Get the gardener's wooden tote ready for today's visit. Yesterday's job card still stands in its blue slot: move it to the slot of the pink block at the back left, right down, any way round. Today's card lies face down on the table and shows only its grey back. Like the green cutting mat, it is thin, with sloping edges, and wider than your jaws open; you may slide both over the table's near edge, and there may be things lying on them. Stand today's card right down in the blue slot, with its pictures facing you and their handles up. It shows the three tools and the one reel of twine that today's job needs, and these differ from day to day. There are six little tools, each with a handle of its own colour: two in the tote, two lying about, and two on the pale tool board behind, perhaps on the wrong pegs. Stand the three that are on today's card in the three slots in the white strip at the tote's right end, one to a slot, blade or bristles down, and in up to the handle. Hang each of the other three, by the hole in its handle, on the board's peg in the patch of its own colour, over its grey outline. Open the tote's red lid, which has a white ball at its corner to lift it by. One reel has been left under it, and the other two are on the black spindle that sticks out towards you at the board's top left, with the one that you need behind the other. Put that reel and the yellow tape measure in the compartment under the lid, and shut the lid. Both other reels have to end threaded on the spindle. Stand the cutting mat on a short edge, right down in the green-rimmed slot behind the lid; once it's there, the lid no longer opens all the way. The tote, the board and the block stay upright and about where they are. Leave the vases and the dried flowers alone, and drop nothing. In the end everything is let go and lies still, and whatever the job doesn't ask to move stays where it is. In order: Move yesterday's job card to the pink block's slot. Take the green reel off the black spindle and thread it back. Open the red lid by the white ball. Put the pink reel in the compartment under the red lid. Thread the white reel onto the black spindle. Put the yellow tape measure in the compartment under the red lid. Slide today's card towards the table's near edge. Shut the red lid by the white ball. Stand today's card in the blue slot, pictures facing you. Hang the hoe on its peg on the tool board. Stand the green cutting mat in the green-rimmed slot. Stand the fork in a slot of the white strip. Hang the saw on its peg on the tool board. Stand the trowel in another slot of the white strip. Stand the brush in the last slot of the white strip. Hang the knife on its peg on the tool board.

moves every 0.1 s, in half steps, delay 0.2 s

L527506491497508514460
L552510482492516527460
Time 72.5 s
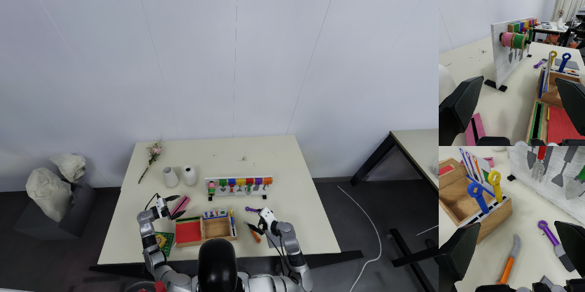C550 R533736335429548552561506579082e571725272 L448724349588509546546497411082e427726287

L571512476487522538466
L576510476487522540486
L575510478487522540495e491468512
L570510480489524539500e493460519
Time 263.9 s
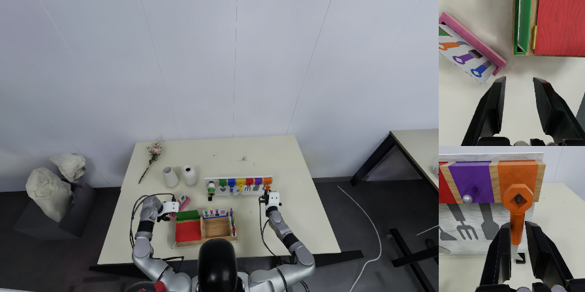C550 R554731369496519598600502504014e572708285 L430743339523597505513502401030e424697291

R500502511
R500502506
R501502503
hold
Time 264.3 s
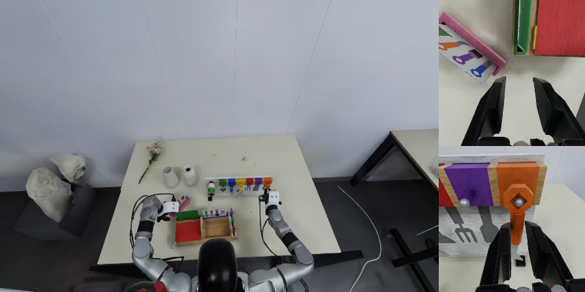C550 R554731371496519598600502504014e571709286 L430743339523597505513502401030e424697291

hold
R500502504
R501504509
R499506513
R499508513
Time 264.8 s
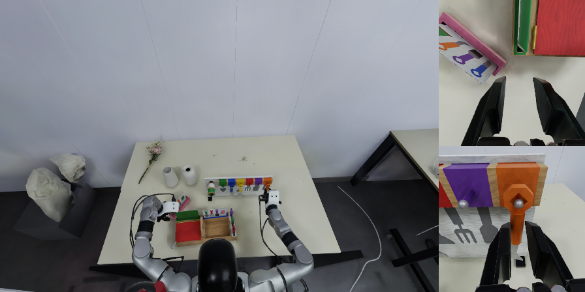C550 R554731372496519598600502504014e571709287 L430743339523597505513502401030e424697291

R501506509
R503506503
R500504500499500497517
R498504499498500499517
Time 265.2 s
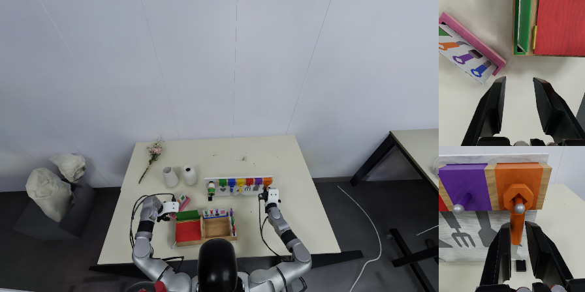C550 R554732374496519598600502504014e570710288 L430743339523597505513502401030e424697291

R498504499498500499514
R501504498
R501504498
hold
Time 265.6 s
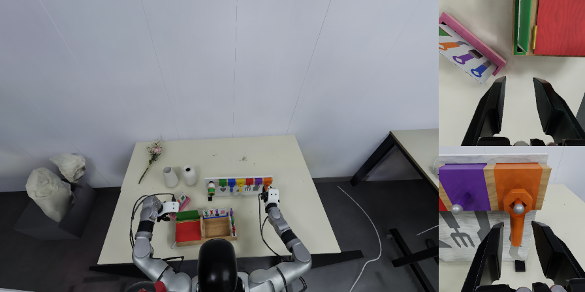C550 R554732374496519598600502504029e570710288 L430743339523597505513502401030e424697291

hold
R501498481
R502494468
R500492461
R498490478
R496492481
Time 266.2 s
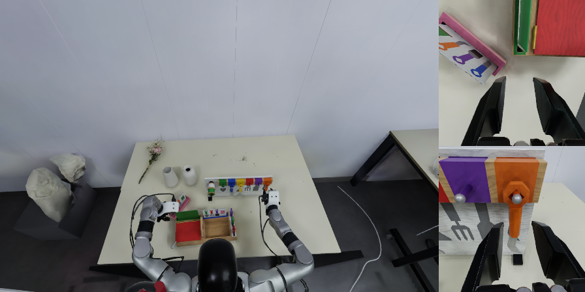C550 R554732370496520598600500504029e572708286 L430743339523597505513502401030e424697291

R501494481
R503494480
R503494482
R502494484
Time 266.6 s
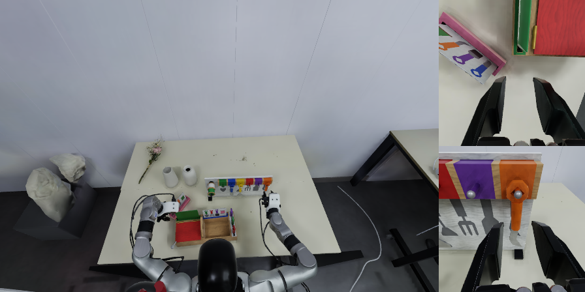C550 R554731367496520598600500505029e573706283 L430743339523597505513502401030e424697291

R503494482
R502496484
R504496491
R501498496
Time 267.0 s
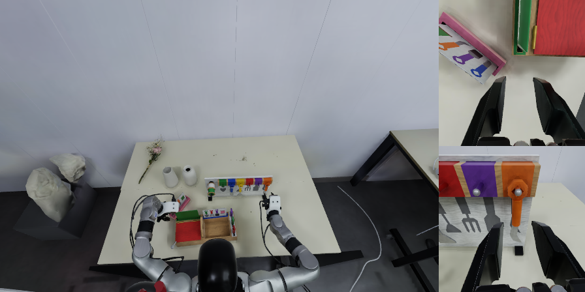C550 R554730364495520598600501505029e574705281 L430743339523597505513502401030e424697291

R503500497
R505500498
R504500500
R504500500
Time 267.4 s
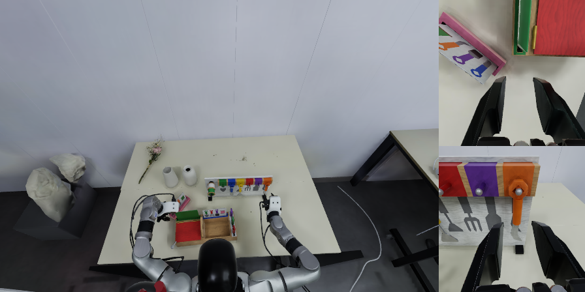C550 R554730363495520598600501505029e574704281 L430743339523597505513502401030e424697291

R504500500
R503502499
hold
hold
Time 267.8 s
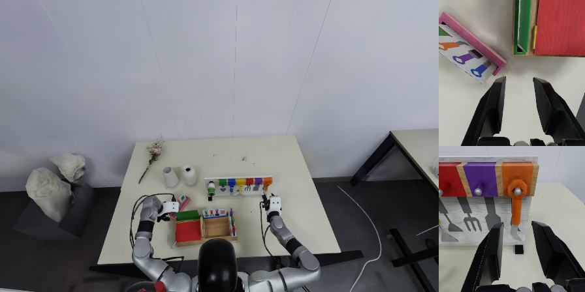C550 R554730363495520598600501504029e574704280 L430743339523597505513502401030e424697291

hold
hold
hold
hold
